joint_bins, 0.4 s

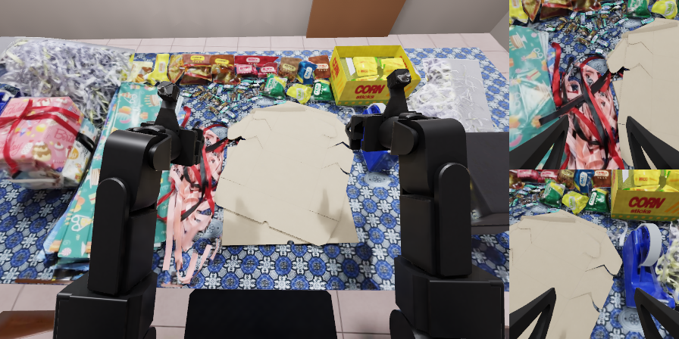R joints -7 8 -1 -115 -10 2 75, 549 -221 174, 72 6 -69, 9 -100 0, 79. L joints 4 -5 -5 118 9 -4 -76, 522 167 167, 69 -15 -70, -21 -98 0, 59. Torso joints 32. Base. Camera 220 24 557, 50 0 -87, 0 -100 0

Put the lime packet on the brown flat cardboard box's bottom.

128 128 128 128 128 128 128 203 128 128 128 128 128 128 128 152 128 144 129 128
